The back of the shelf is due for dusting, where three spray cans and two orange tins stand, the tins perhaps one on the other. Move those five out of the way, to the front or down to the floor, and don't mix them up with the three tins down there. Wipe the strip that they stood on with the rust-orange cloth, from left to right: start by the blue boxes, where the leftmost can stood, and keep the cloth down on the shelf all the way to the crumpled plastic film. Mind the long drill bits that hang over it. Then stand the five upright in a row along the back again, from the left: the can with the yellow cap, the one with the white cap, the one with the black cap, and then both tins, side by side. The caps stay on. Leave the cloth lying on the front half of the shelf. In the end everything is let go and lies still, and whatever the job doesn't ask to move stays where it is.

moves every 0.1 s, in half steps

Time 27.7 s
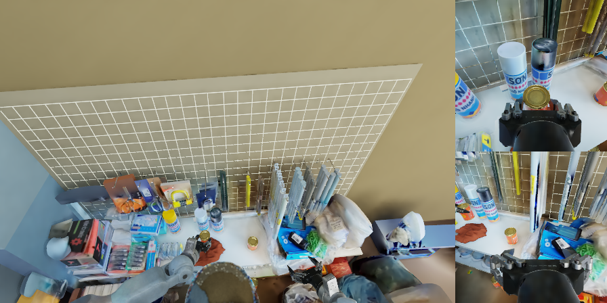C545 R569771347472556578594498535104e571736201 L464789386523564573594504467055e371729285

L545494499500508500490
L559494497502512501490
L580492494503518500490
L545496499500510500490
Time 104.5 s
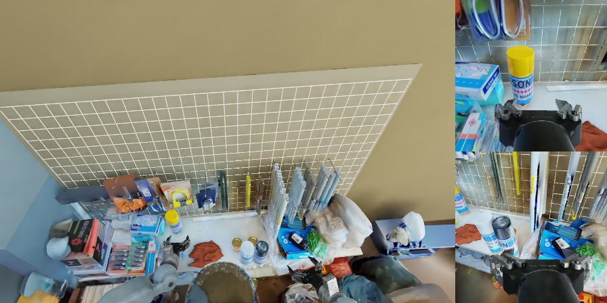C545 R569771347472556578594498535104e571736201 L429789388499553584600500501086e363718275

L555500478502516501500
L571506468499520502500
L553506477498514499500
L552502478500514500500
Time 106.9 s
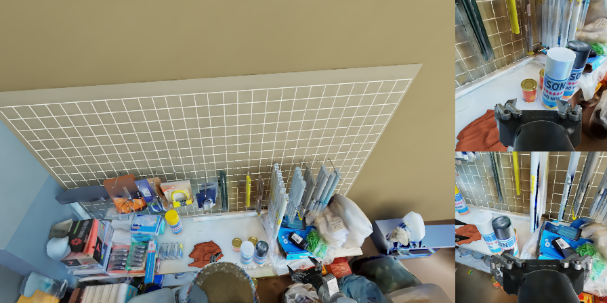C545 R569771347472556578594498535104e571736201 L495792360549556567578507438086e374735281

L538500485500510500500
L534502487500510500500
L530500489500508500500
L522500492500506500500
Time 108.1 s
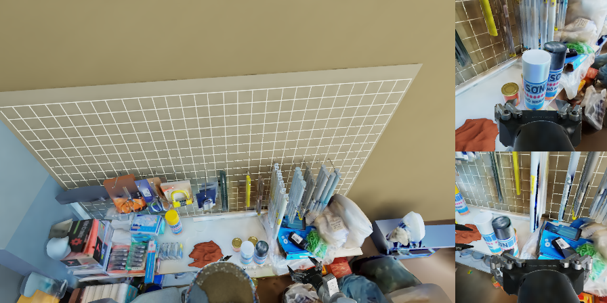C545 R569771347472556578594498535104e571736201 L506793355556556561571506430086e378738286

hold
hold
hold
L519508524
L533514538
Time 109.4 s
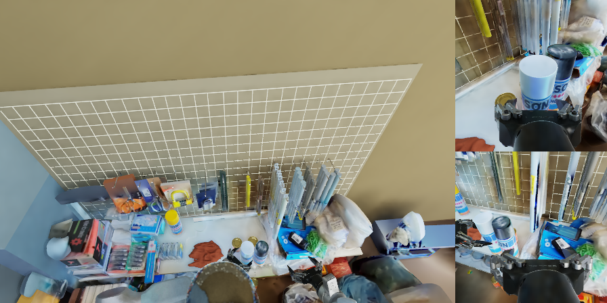C545 R569771347472556578594498535104e571736201 L515797365556556561571506430086e387743296

L509502511
L509502511
L511500509
L509500508
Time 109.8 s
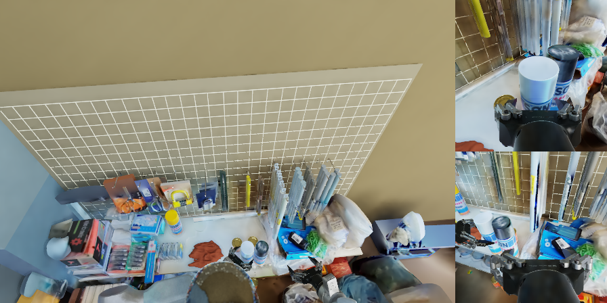C545 R569771347472556578594498535104e571736201 L517797367556556561571506430086e389743297

L506500505e504494517
L502498504e503492515
L502498504
hold
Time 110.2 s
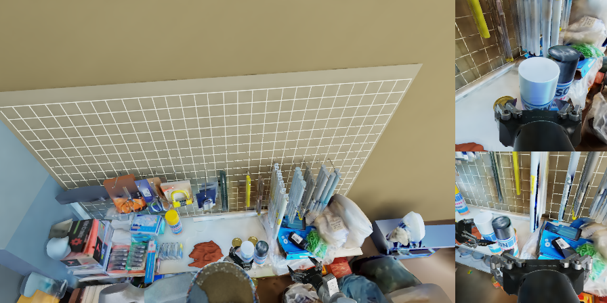C545 R569771347472556578594498535104e571736201 L517797368556556561571506430086e389742299

hold
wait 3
L500498500502500501460
L500500500502500501460
L501500498500500500460
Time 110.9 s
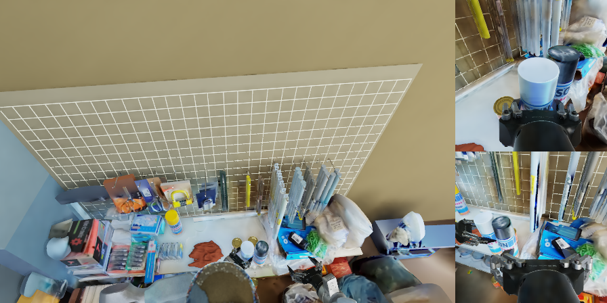C545 R569771347472556578594498535104e571736201 L517797368556556561571507430064e390742299

L501500498500500500460
L500500500500500500460
L500500500500500500460
L500482497
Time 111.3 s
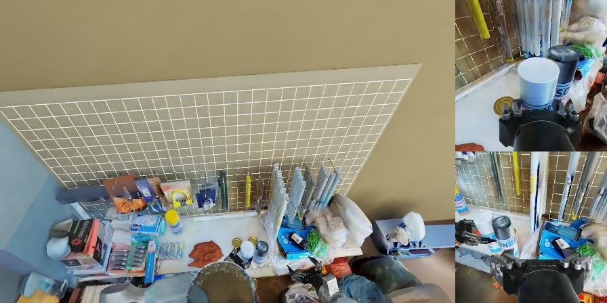C545 R569771347472556578594498535104e571736201 L517797368555556561571507430064e390742299

L501464496
L501432498
L500410503
L488394505504496498490
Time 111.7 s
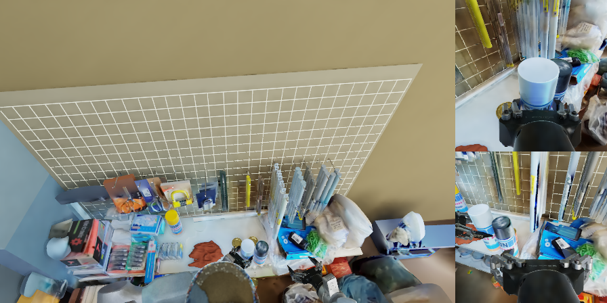C545 R569771347472556578594498535104e571736201 L517786366555558561571507430064e388740300

L475388508503492497490
L455422520504486495490e471464507
L440460531505482497490e464462499
L426490532503480500490
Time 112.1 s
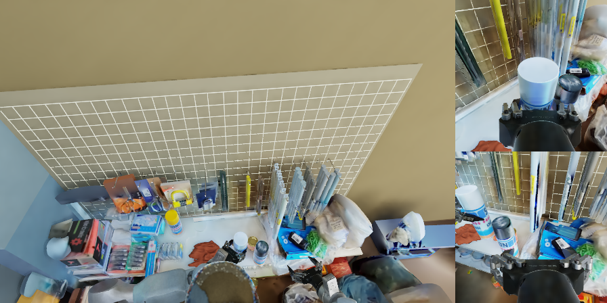C545 R569771347472556578594498535104e571736201 L507775370549556567578506438064e383735300

L455492520501486498490
L455490520503486497490
L443490525501482496490e474478484
L425492534501478498490e471476481
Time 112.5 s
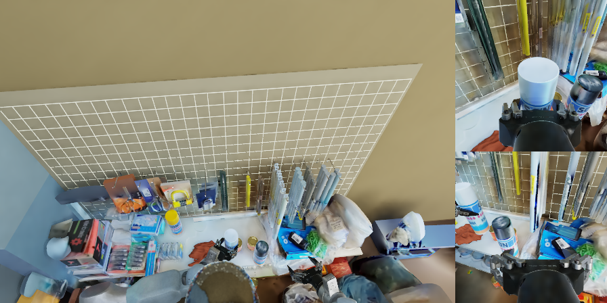C545 R569771347472556578594498535104e571736201 L496775374542556572585505447064e379732297

L454490524503486500490
L455490520503486497490
L441492524503482497490
L423492532501478498490
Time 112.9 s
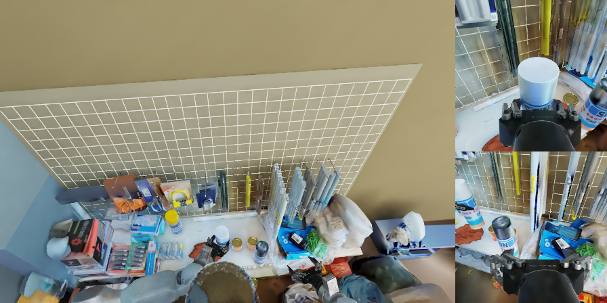C545 R569771347472556578594498535104e571736201 L485774378534555576590504457064e375730293

L454492521501486498490
L452492523504486498490
L440494525503482497490
L421494533501478498490
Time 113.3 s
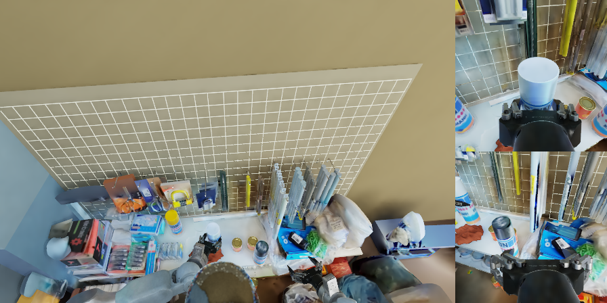C545 R569771347472556578594498535104e571736201 L475774382526555580594503467064e373728290

L450492523501486498490
L451492524503486500490
L439492527501482498490
L422492534501476498490e491502474
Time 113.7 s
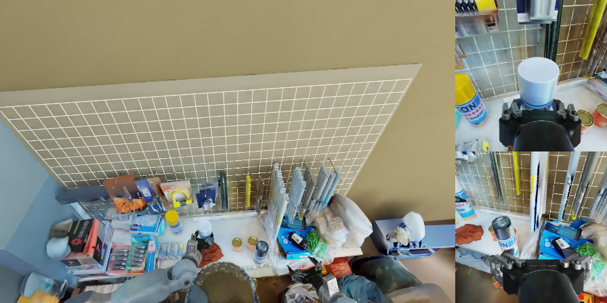C545 R569771347472556578594498535104e571736201 L464774386517555582598502478064e371726287

L448492525503484500490e497508479
L455502525501486498490
L445506535503480497490
L429506545503476497490
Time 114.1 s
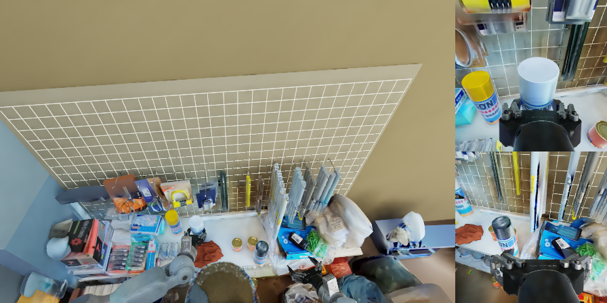C545 R569771347472556578594498535104e571736201 L453775392507554584600501491064e371728285

L456504528501484498490
L465510536503484500490
L466522547503480497490
L458528553501478498490
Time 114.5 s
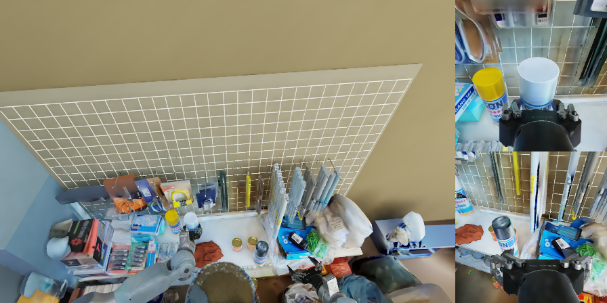C545 R569771347472556578594498535104e571736201 L446779399497554584600500503064e374731287

L465530551501480498490e534540513
L474528546501482498490e535542511
L478528539501484498490
L485514524503492500490
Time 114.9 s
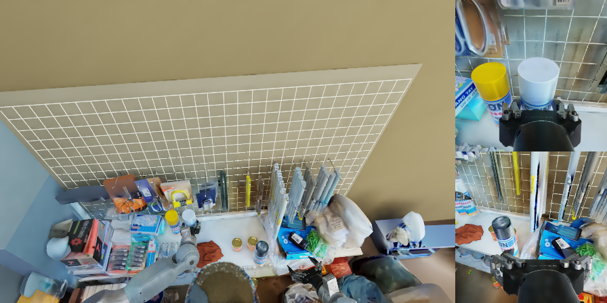C545 R569771347472556578594498535104e571736201 L442786407489554583599499514064e380738290

L486510520503494500490
L489512519501494498490
L490514518
L493508515502496501490
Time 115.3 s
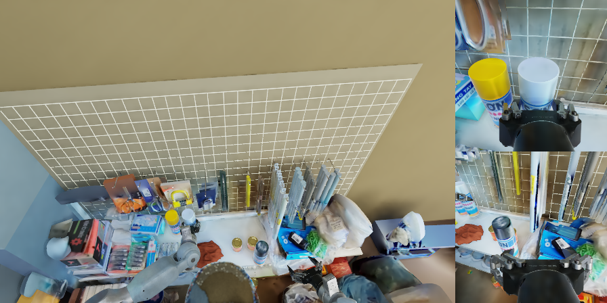C545 R569771347472556578594498535104e571736201 L440789410487554583599499517064e381739291

L491504514502496501490
L498504512
L497504510
L498504509
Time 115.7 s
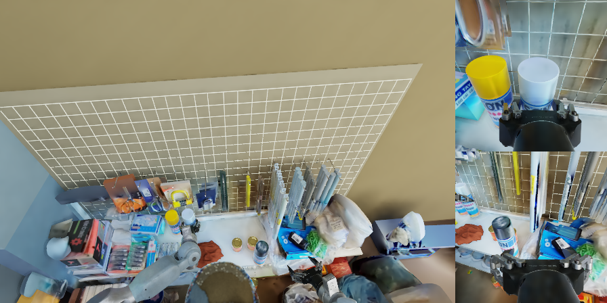C545 R569771347472556578594498535104e571736201 L440791411486554583598499518064e383740292

L499504507
L498504506
L499502504
hold
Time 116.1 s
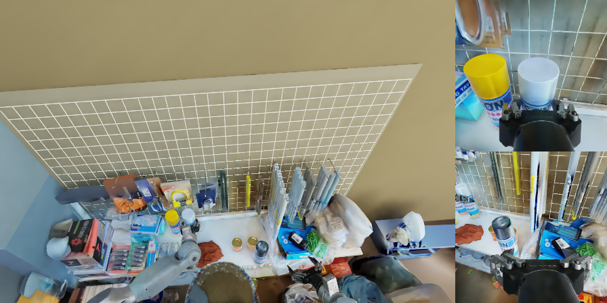C545 R569771347472556578594498535104e571736201 L439792412486554583598499518064e383740292

hold
hold
L499498502501498498516
L500498500501498498516
L500498500500500500515
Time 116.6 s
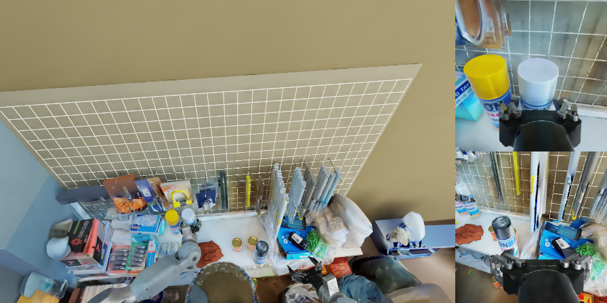C545 R569771347472556578594498535104e571736201 L439792412485553583598498518077e383740292

L498500499500500500505
hold
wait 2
L503496481
L506492461
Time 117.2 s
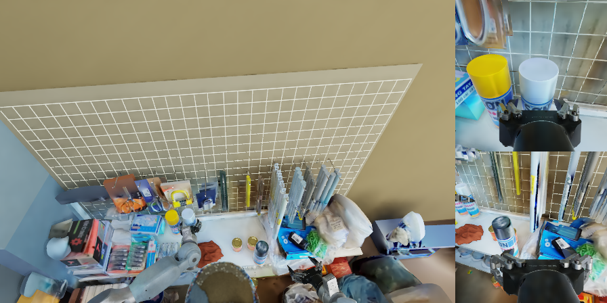C545 R569771347472556578594498535104e571736201 L439791410485553583598498519079e382740291

L516490440
L521488431
L521492444
L534496453499510502500e497510472
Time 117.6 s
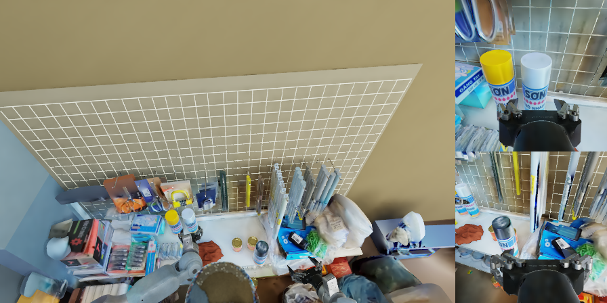C545 R569771347472556578594498535104e571736201 L443789399486553584598499517079e380740286

L548498452499516502500e499512470
L559500445497518500500
L563500456499522502500
L569506461500526503500
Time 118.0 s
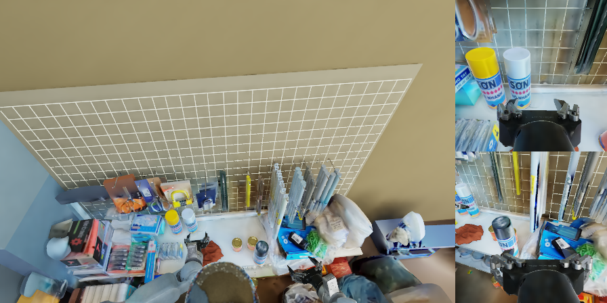C545 R569771347472556578594498535104e571736201 L454788390497553585600500504079e380742282

L569508464500526503500
L543508476499516502500e503508490
L542506478499516502500e503508490
L557504472499522502500
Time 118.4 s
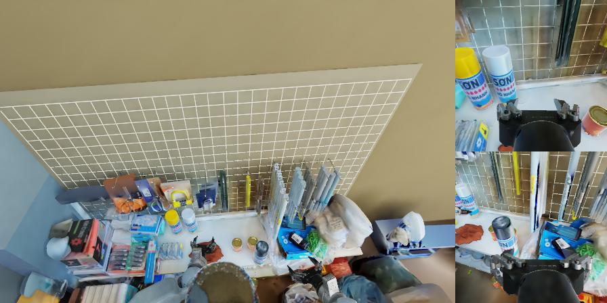C545 R569771347472556578594498535104e571736201 L464789385508553584599502490079e380742281

L572504466499526502500
L571506465497526503500
L571504468500526503500
L572500469500526503500e510510501
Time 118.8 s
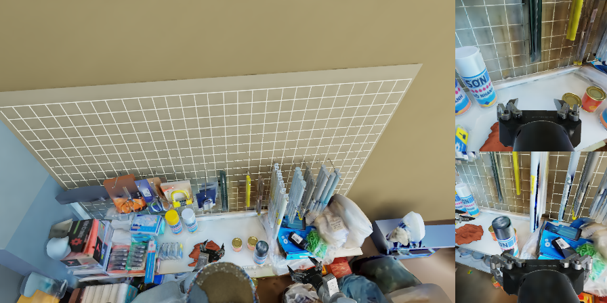C545 R569771347472556578594498535104e571736201 L478790379522554581596504472079e380742282

L571504468499526502500e511512499
L571504468499526502500
L567506467500526503500
L571502468500526503500
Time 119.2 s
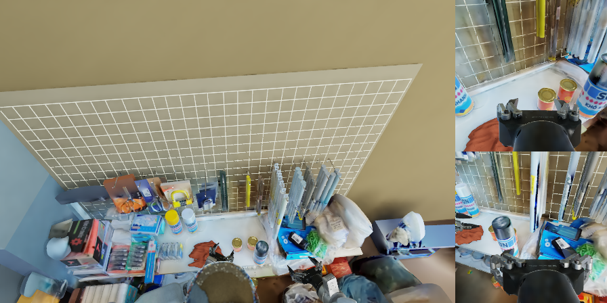C545 R569771347472556578594498535104e571736201 L490791373534554577590505456079e382743283

L571502468499526502500
L571500468499526502500
L568504468500526503500
L570504470500526503500
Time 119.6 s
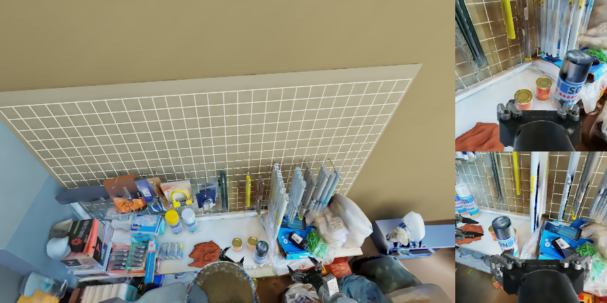C545 R569771347472556578594498535104e571736201 L506791366548556568579506439079e384744287

L564506470500524503500
L543502483502514501500
L533502486500512503500
L534502484500514503500e510492532
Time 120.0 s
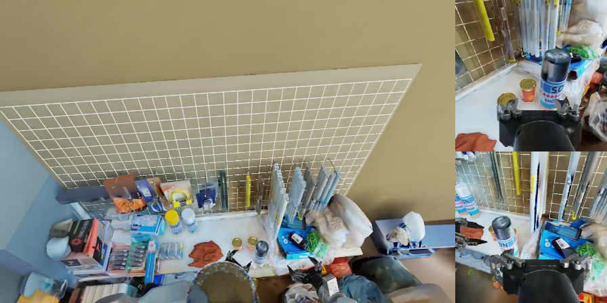C545 R569771347472556578594498535104e571736201 L514792362555556562571507430079e387744291

L536500485500512500500e510490535
L529502487500510500500
L525502489502508501500
L519502493502506501500
